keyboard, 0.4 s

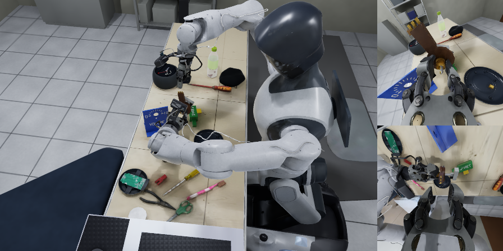R -25 816 941, -15 98 -14, 31 18 94, 40. L -22 941 897, 32 14 94, 90 26 -35, 24. Camera 1122, 1 76 65, 100 -1 0

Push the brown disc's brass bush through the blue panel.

R> d5 f7 s4 e1 l2 L> x24
